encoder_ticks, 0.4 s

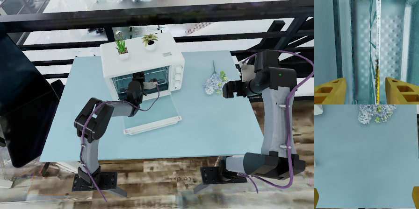R joints -12 76 97 -83 -5 -10, 273 -352 314, 47 0 -88, 0 -100 0, 93. L joints -32 119 66 54 -26 90, 520 76 198, 100 -10 1, 1 0 -100, 39. Camera -140 -4 893, 54 0 -84, -4 -100 -2
1915,2916,3149,1104,1988,1932,93,1688,3408,2795,2668,1753,3076,39

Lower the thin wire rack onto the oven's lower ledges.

1915,2916,3149,1104,1988,1932,93,1688,3425,2806,2660,1777,3075,0
